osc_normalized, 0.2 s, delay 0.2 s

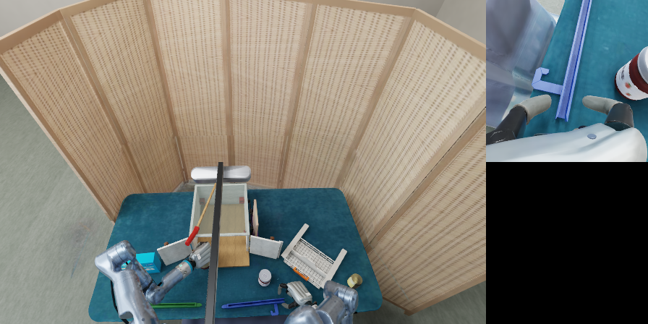R 204 -224 51, -9 60 -79, 95 29 11, 36, tips 7 99 118, -1 128 143, -13 85 74, -31 81 76, -47 82 64. L 368 144 144, 46 24 -86, 48 -87 2, 65, tips -13 81 127, 0 136 149, 13 71 73, 29 75 69, 47 77 66. Camera -111 -37 1283, 69 -1 -73, 0 -100 1

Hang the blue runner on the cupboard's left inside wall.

[0.003, 0.004, -0.114, 0.000, 0.000, 0.000, 0.32, 0.000, 0.000, 0.000, 0.000, 0.000, 0.000, 0.000, 0.000, 0.000, 0.000, 0.000, 0.000, 0.000, 0.000, 0.000, -0.151, 0.034, 0.018, 0.003, -0.010, 0.002, 0.58, 0.000, 0.000, 0.000, 0.000, 0.000, 0.000, 0.000, 0.000, 0.000, 0.000, 0.000, 0.000, 0.000, 0.000, 0.000]
